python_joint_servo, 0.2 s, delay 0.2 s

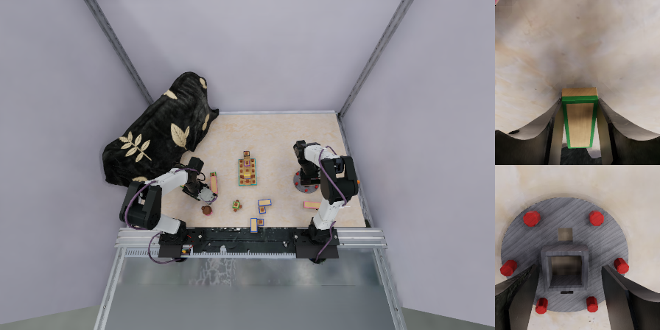R joints 9 104 63 -59 27 111, 281 -310 30, -11 -47 -88, -98 18 3, 65. L joints -15 85 40 -44 -1 104, 228 282 15, 1 0 -100, -87 49 -1, 31. Camera -150 -21 979, 48 2 -88, 1 -100 -2
right.servo_j([0.150, 1.821, 1.102, -1.033, 0.465, 1.943])
right.gripper.move(0.065)
left.servo_j([-0.261, 1.488, 0.700, -0.765, -0.023, 1.823])
left.gripper.move(0.031)

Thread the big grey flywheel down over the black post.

right.servo_j([0.148, 1.827, 1.078, -0.985, 0.504, 1.948])
right.gripper.move(0.066)
left.servo_j([-0.318, 1.407, 0.796, -0.979, -0.019, 1.707])
left.gripper.move(0.000)
